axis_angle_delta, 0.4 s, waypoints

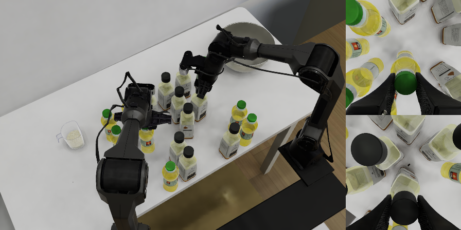R 308 -105 167, 15 16 -98, 67 -75 -2, 30. L 280 112 154, 16 -11 -98, -55 -84 1, 28. Camera -248 323 1150, 45 -26 -86, -50 -87 0

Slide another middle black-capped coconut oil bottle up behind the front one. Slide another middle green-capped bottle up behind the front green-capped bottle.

right position: -8.6 -0.7 0.5; rotation: -0.06 -0.09 -0.99 7.6; gripper: 0.0
left position: -7.2 0.2 0.5; rotation: -0.05 -0.24 -0.97 4.2; gripper: 0.0
